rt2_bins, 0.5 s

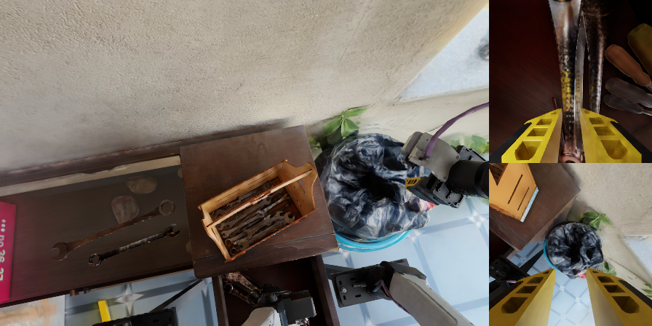R 221 -360 251, 38 11 -92, 70 -69 21, 40. L -5 -31 -112, -2 -3 -100, -72 70 -1, 22. Camera 141 6 758, 31 -6 -95, -19 -98 0

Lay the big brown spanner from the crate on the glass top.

0 128 128 128 128 128 128 147 132 128 192 123 121 149 199
